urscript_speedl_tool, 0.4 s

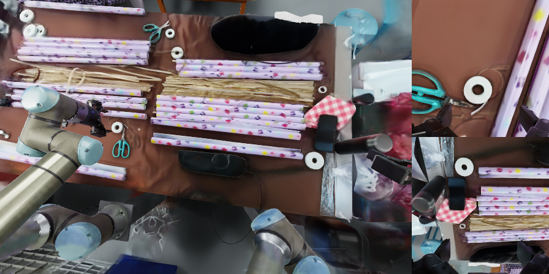R 388 400 19, 4 88 48, -99 -1 11, 88. L -479 728 186, 0 100 5, -19 -5 98, 88. Camera 820, -5 99 15, 100 5 0

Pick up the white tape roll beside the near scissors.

speedl(in_tool([0.000, 0.000, 0.000, 0.00, 0.00, 0.00]), a=5) # right
rq_move(0) # right
speedl(in_tool([0.012, -0.019, 0.067, 0.09, 0.02, 0.26]), a=5) # left
rq_move(0) # left
